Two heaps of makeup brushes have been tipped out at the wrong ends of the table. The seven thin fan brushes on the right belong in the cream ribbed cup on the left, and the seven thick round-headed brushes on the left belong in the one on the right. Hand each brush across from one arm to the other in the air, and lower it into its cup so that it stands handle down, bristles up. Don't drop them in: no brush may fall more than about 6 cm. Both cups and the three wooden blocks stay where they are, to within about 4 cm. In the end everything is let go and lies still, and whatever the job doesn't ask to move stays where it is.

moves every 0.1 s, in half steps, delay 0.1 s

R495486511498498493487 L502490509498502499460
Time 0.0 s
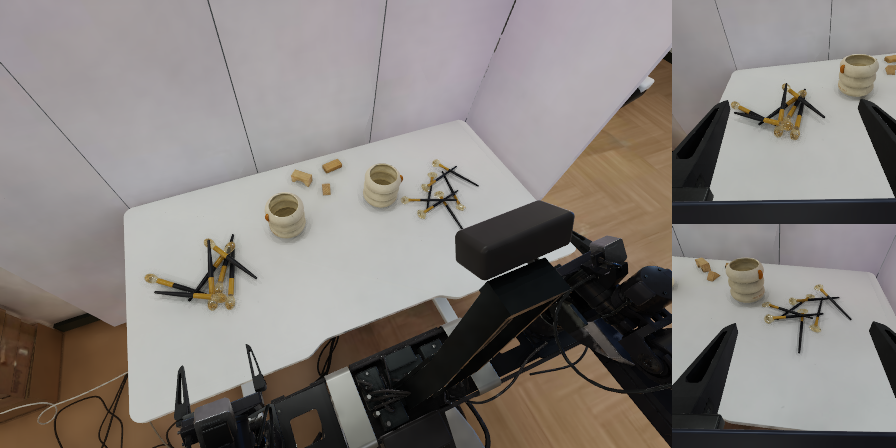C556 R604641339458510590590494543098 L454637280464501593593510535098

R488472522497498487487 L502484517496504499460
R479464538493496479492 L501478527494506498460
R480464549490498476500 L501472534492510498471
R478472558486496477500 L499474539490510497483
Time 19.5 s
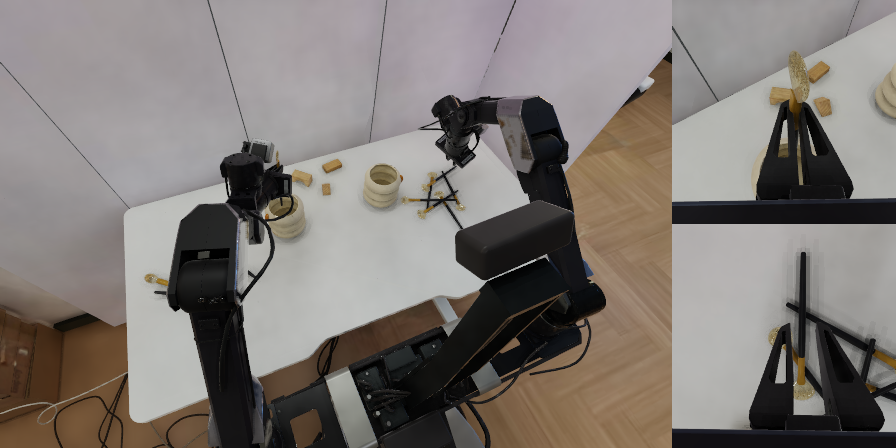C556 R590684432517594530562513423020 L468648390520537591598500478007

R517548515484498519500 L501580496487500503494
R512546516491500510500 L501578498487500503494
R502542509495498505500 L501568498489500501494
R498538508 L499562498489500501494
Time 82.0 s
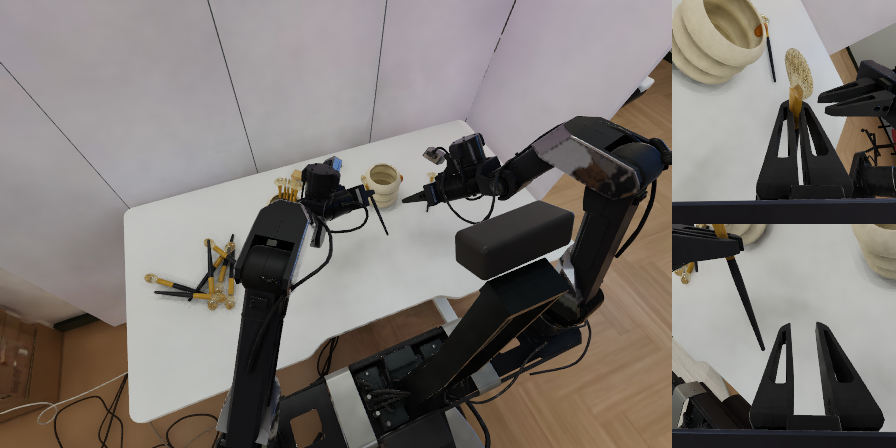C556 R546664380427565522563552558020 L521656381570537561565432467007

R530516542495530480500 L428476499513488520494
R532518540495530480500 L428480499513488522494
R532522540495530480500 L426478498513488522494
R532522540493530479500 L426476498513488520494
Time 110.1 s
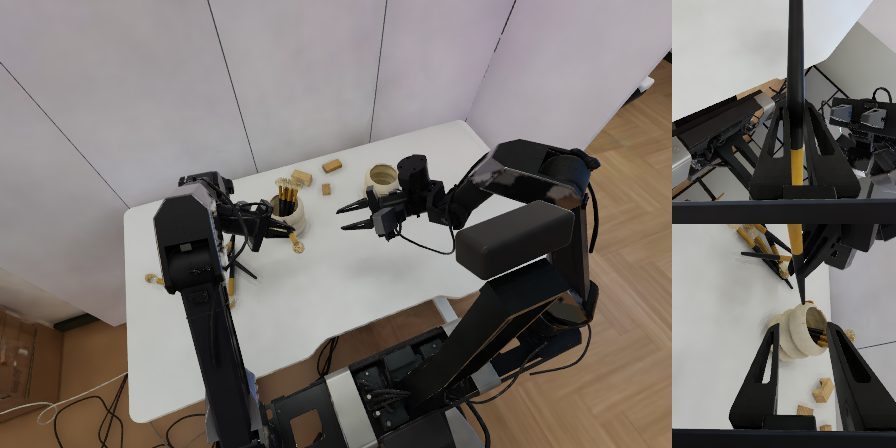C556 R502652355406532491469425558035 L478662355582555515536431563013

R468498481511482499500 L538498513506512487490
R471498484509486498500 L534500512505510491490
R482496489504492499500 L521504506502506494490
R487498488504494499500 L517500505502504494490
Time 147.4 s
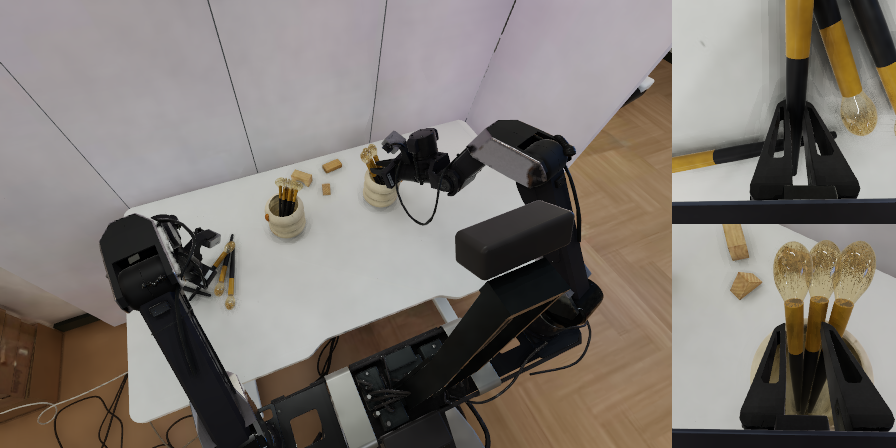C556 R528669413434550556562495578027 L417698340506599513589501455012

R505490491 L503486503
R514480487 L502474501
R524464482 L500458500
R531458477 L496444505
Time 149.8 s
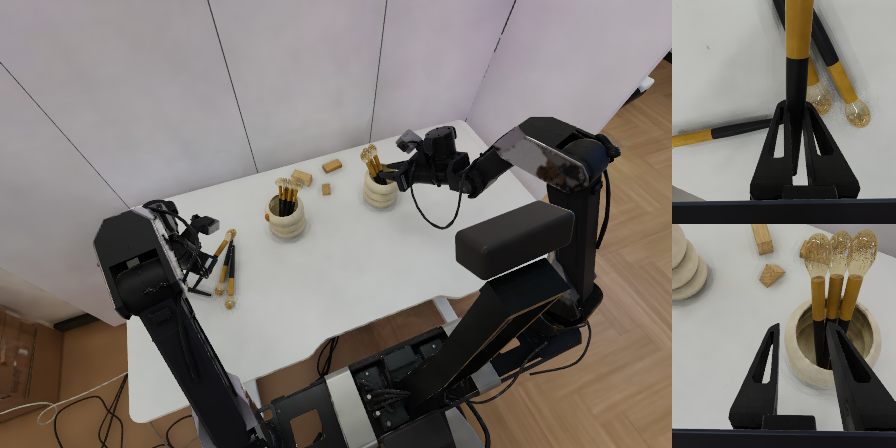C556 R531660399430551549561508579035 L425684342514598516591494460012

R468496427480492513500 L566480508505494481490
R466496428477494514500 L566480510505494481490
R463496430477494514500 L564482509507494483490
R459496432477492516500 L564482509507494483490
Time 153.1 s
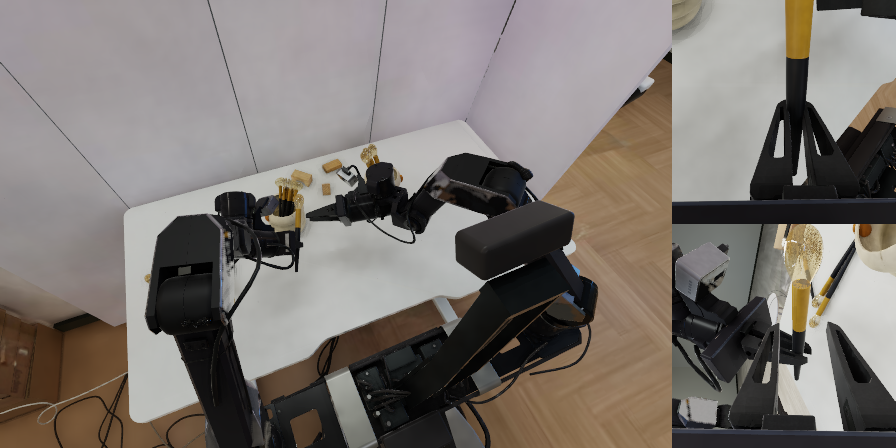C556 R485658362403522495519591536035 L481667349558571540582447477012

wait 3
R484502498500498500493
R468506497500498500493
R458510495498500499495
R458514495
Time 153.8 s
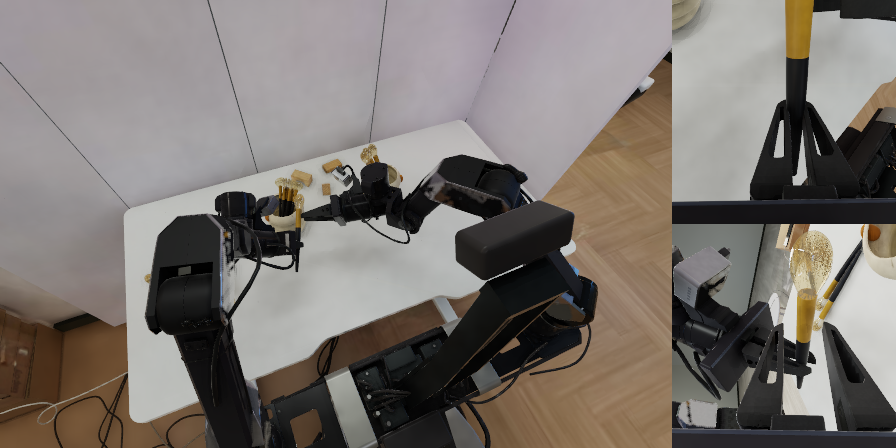C556 R480659362402521494518591536029 L481667349558571540582447477012

R474508497500500500471
R490504499500500500472
R499500502500500500485
R499500502500500500488
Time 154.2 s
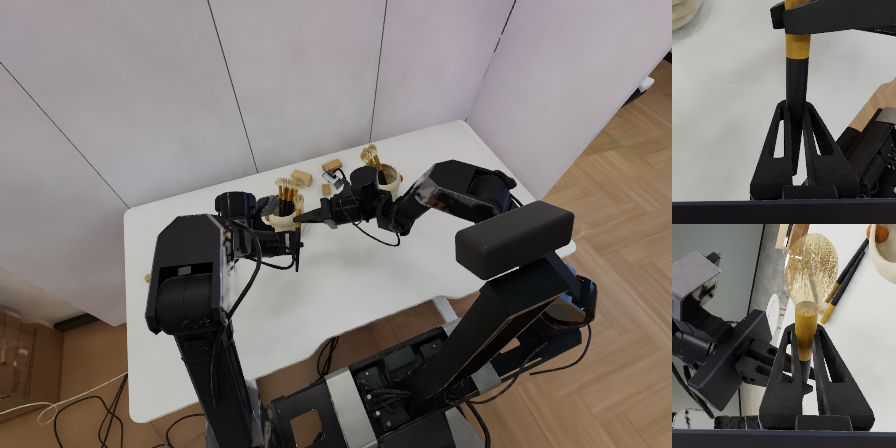C556 R477660361402521494518592536013 L481667349558571540582447477012

R499500502500500500488
R499500502500500500488
L502500501500500500514
L502500501500500500514
L500500500500500500511
hold
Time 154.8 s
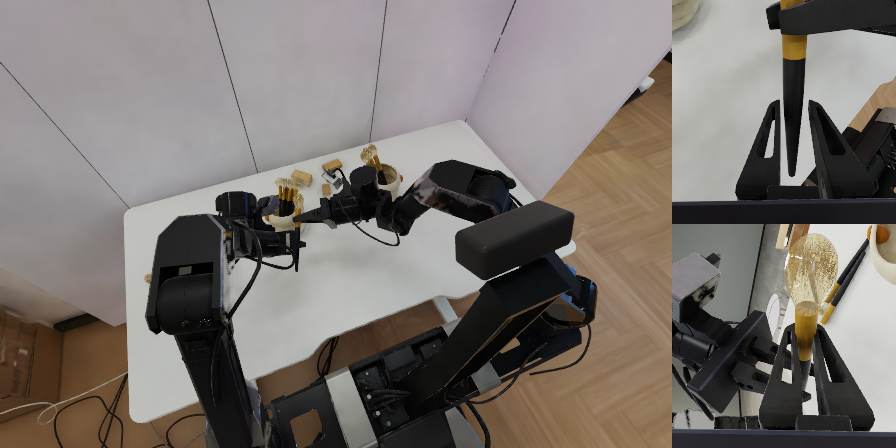C556 R476660361402521494518592536013 L481667349558571540581447477024

hold
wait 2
R504500499 L488486492
R508498500 L475470485
R522494512507502498490 L463468485499494502500
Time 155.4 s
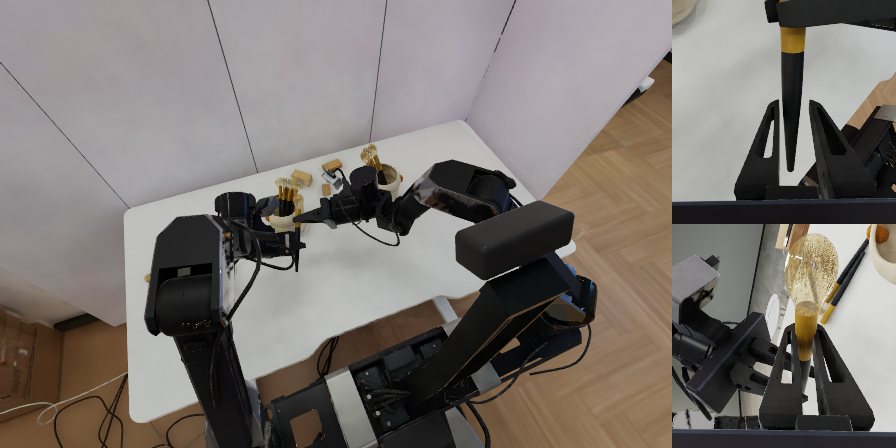C556 R477661361403522494519592536013 L480665346558572538581446478024

R532486526514504495490 L457474490499488504500
R545476539519506493490 L446494491493476509500
R552474545521508491490 L434506492490468512500
R556474547521510491490 L432514491490466512500
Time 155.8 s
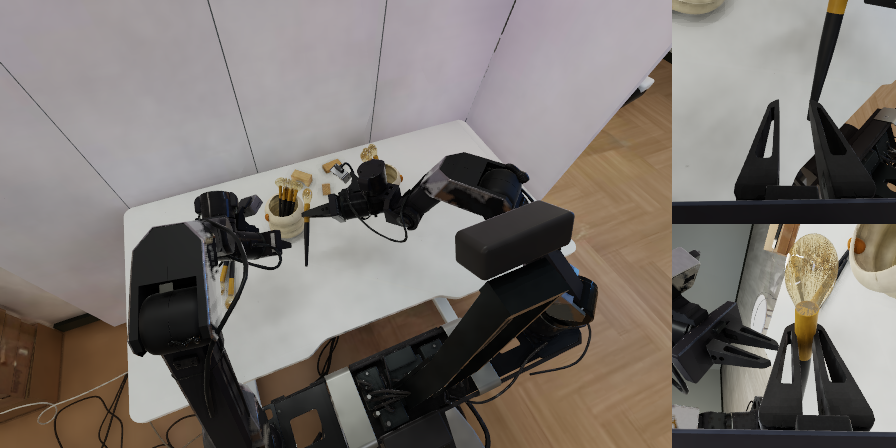C556 R484658367404527499524586546013 L470663345549575543586449491024

R558476547523510492490 L432518491489464511500
R556476547523508492490 L432518491489464511500
R558476547522508489490 L432516491490466512500
R558476547522510489490 L432516491490466512500
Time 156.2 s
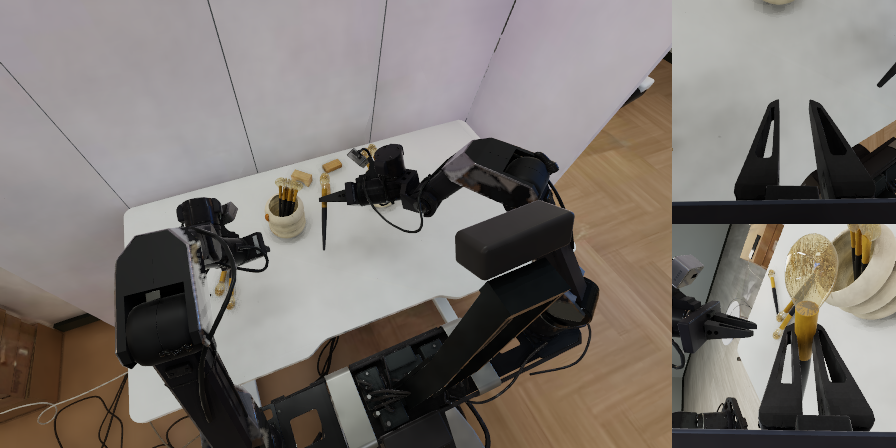C556 R495655375406533509531575558013 L457666343532582547588456516024

R556474547523510492490 L434516492490464512500
R556476547523508492490 L434516492490464512500
R558478547521508491490 L434518490489466511500
R558476547521510491490 L432518491489464511500
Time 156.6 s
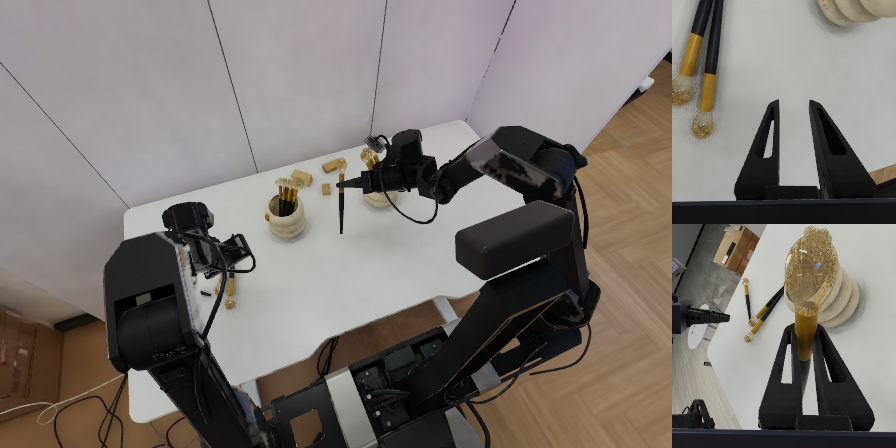C556 R505651384409536519539563568013 L445669342514587547585465540024

R558476547524510490490 L432518491489464511500
R556476545524508490490 L432518491489466511500
R558476545521508491490 L431518493491466510500
R558476547521510491490 L432520491489464509500
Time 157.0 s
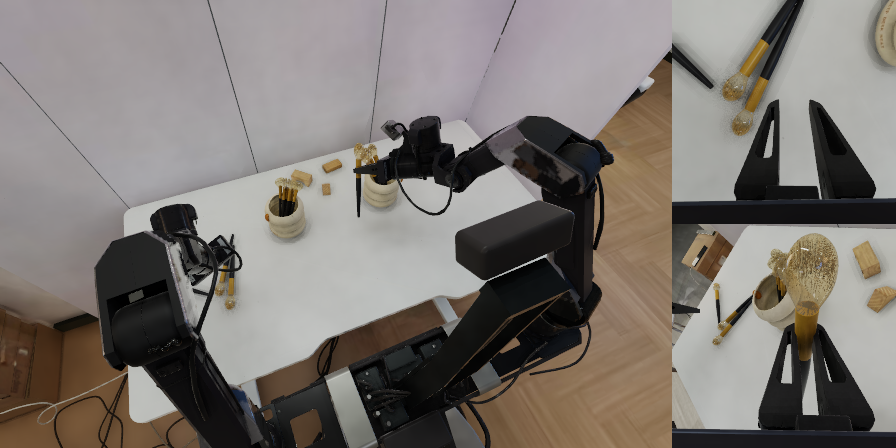C556 R515647392412539529546548575013 L432672340496591542574474562024

R558478547523510492490 L432520491489464511500
R558478545523508492490 L434518492489466511500
R558478545522510489490 L434518492489466511500
R554478552524510490490 L432518491489464511500
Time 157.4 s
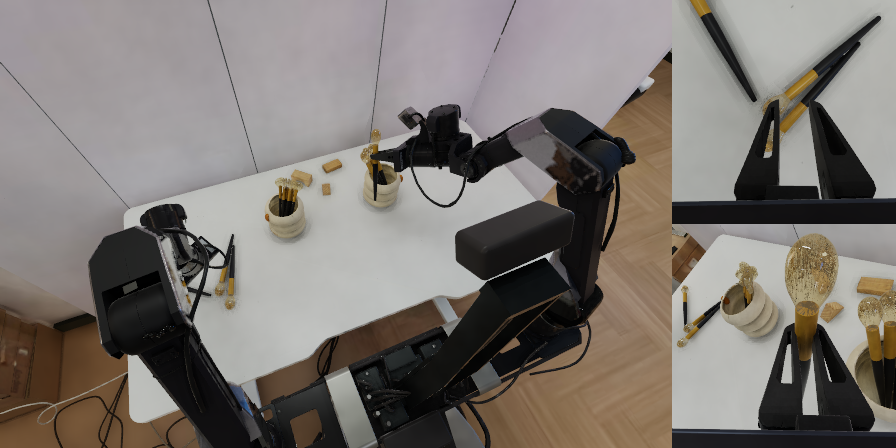C556 R526643401417539540553533578013 L419675338480593532558485580024

R546480552523508492490 L436518493489466511500
R529488537516508494490 L458514495492480506500
R515492535514506495490 L464512496495484505500
R509494536514504494490 L462510494494480507500
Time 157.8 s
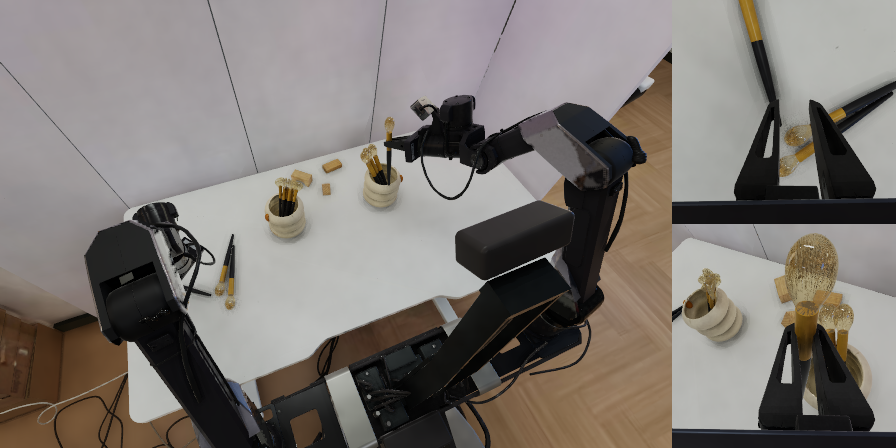C556 R532641408421538548557520579013 L410678337471593523544492589024

R508494539514506495490 L462510494494482507500
R507496533511506497490 L471510494495486505500
R505500518507502498490 L480506497495490503500
R502500517505502497490 L484504498497492503500
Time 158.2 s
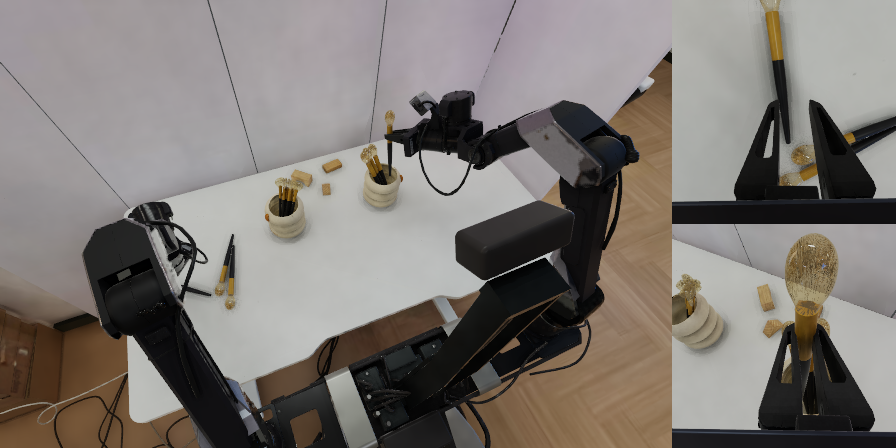C556 R533640414423537552560513579013 L405679336466593517535496594024

R499500518505502497490 L484504498497492503500
R499500518505502497490 L482506497497492503500
R499502518505502497490 L480506497497492503500
R499500518507504498490 L481506495495490503500
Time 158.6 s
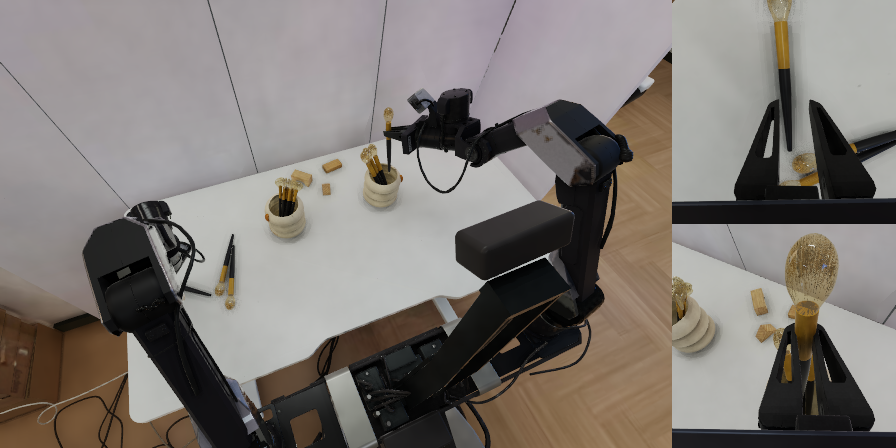C556 R532640416424536554560509579013 L402680336464592514531497595024

R499500518507504498490 L483506495495490503500
R499502510 L488504499
R500498506 L492504498
L494502498
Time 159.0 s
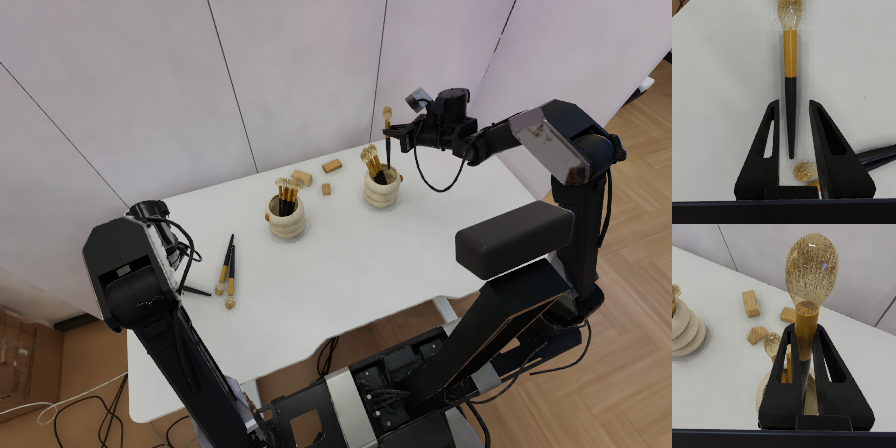C556 R532641418425536556562507578013 L401680336462592511527499596024

L494500498
L496500499
L496502499
hold
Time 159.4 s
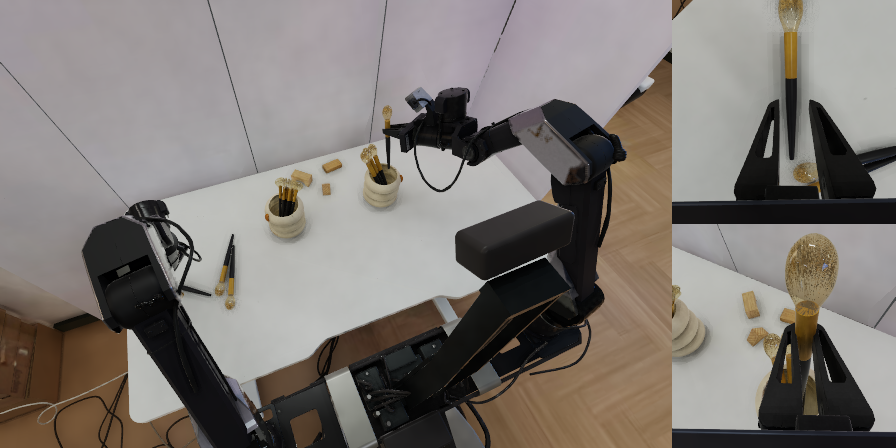C556 R532640418425535556562507578013 L400680336462592511527500596024

hold
hold
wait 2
R500520500498498499490 L502512501498500491500
R502540501495498496490 L504526499496500484500
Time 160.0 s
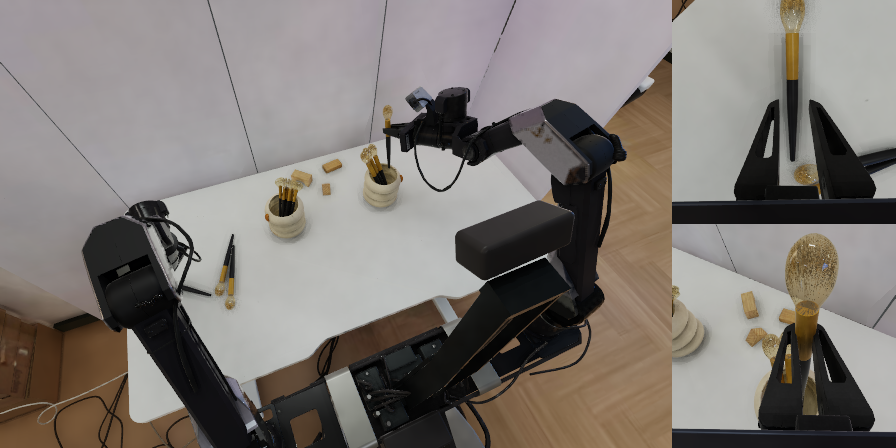C556 R532640419425535556562506578013 L400681336463592510526500597024

R504564499491498495490 L504544499494500476500
R502576499491498493490 L509554498492500469500
R502580499491500493490 L504554499493500473500
R501578498490500493490 L502552501494500478500
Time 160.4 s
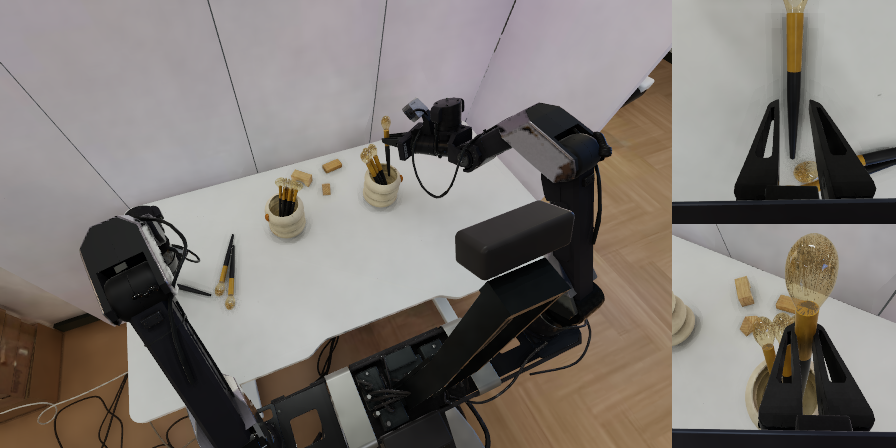C556 R533653420426540554562507578013 L401690335480598506525500597024

R501568498491498495490 L501544502497500487500
R501558498493498496490 L497538503
R502550499495498496490 L499532502
R501546496495498496490 L499528502
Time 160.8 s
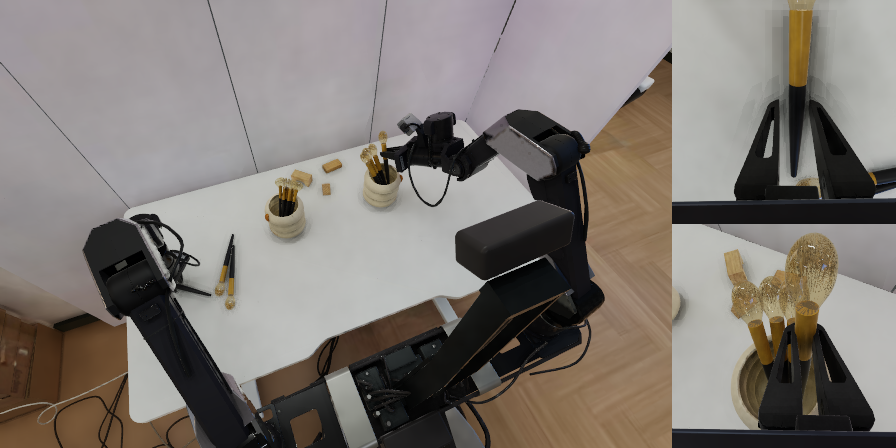C556 R533664420428545552562509578013 L400697336484599505525499597024

R499528496496500499515 L502520499499502498476
R499512496498500499515 L502510499499502498476
R497502497498498499512 L502502501501500498488
L502504501501500498488
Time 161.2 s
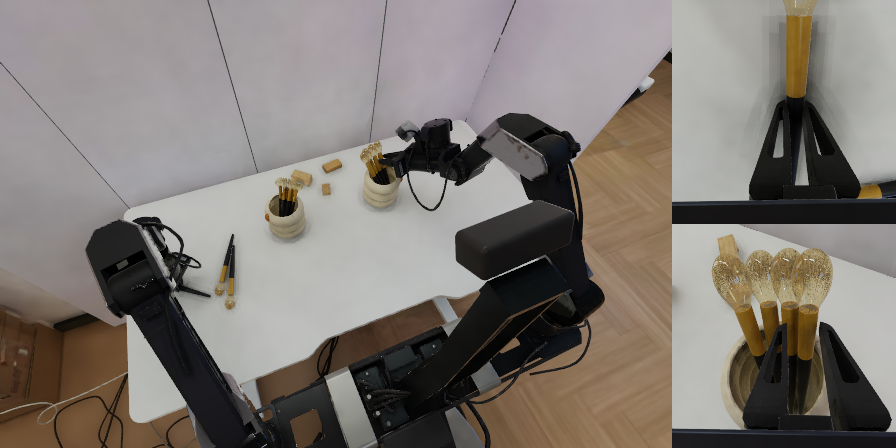C556 R533668420428546552562509578026 L400699336485599504525500597013

L504504499501500498488
R499500496 L504504499
R499500496 L502502501
R507490491 L502488501
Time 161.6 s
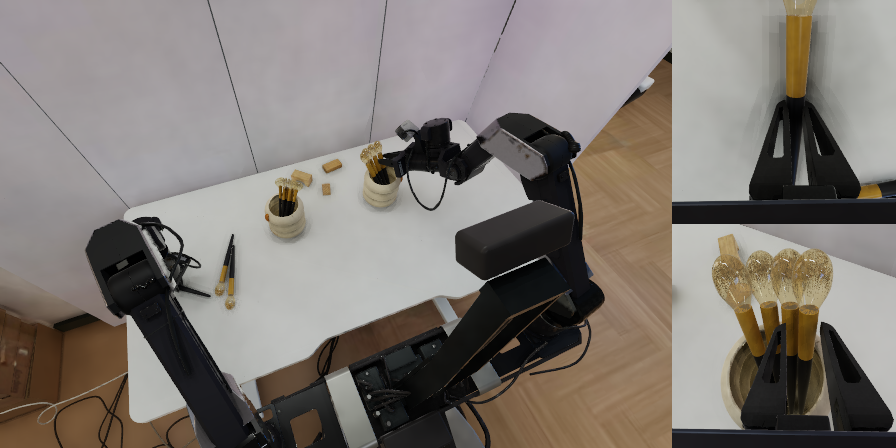C556 R533668420428546551562509578026 L400699336485599504525500597013

R514480487 L502476501
R524466482 L502458501
R533460480 L499444504
R530462481 L496442507
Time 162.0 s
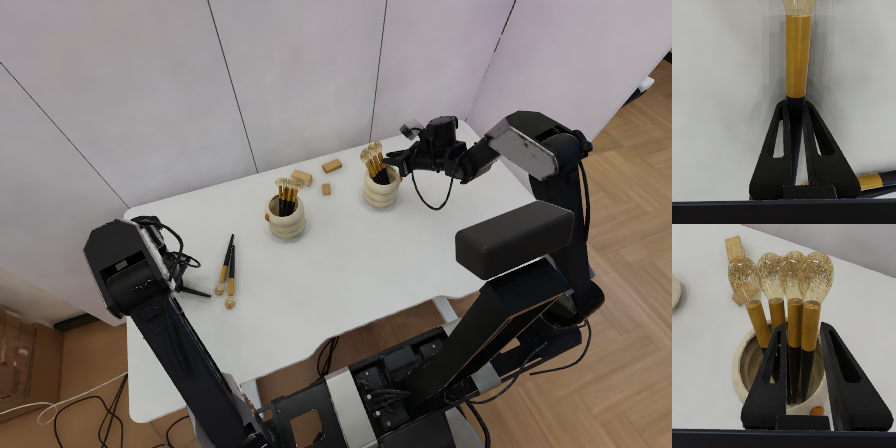C556 R537663416427546551561510579026 L401694335487599502525501597013

R527468487 L496452507
R515484492 L497472503
R509496496 L497486503
L499492502
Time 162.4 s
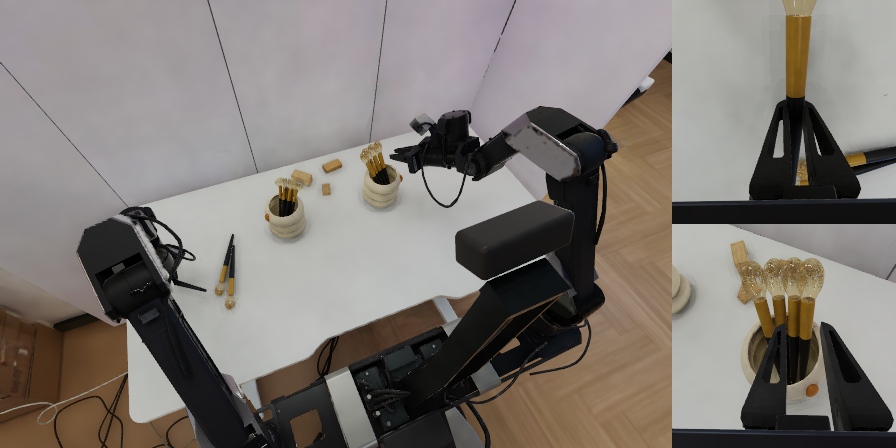C556 R540658415427546551561509578026 L401689335486599503525500597013

R502504499 L499494502
L499494502
L498494501
L499494502
L500496500
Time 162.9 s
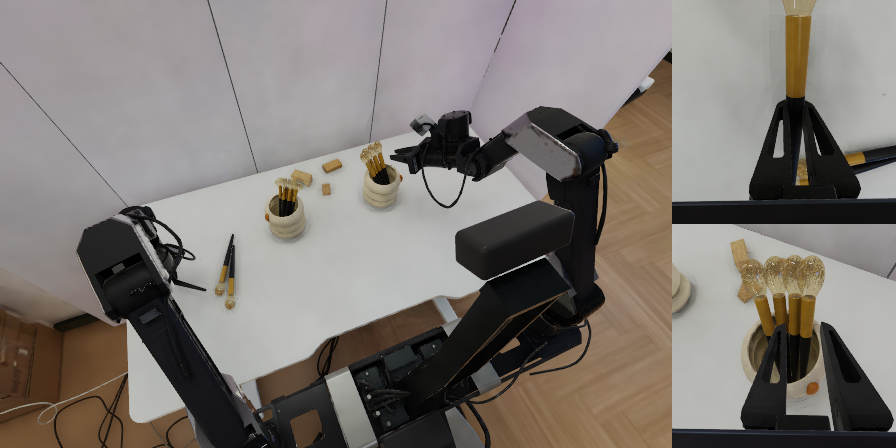C556 R540658414428546551561509578026 L401689335486599504525500597013

hold
hold
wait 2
R491500487495500503510 L518494503505510497490
R483498472490500506510 L535488508510518494490
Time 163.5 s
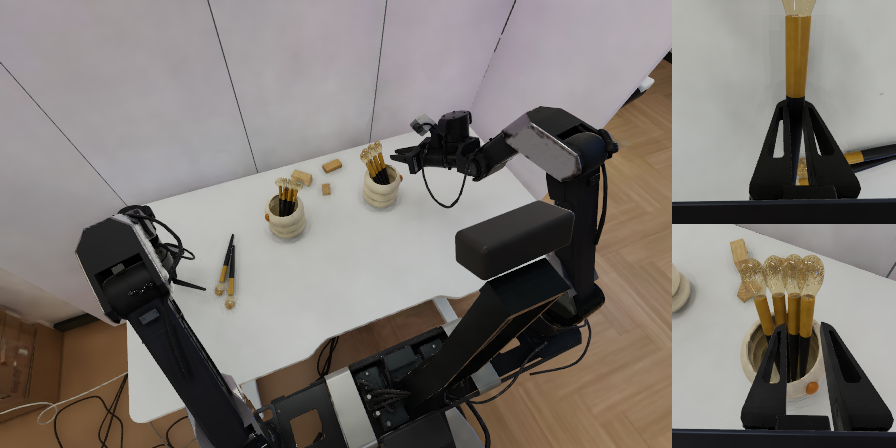C556 R540659414428547551562511578030 L401688336487599505527498596012

R469496454486498506506 L554480509515526492490
R460494443483496508500 L565478512517532492490
R456494442483496510500 L572478512517532490490
R458498441483496510500 L572478512519532491490
